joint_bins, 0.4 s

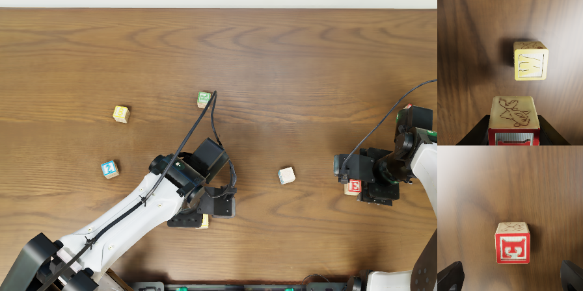R joints -14 91 52 -52 -10 -98, 246 -284 64, 1 17 -99, 99 -12 -1, 69. L joints -40 86 52 -57 0 52, 184 102 82, -1 1 -100, -100 0 1, 30. Camera 38 36 920, 33 0 -95, 0 -100 0

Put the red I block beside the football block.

128 128 128 128 128 128 201 122 126 120 134 128 122 55
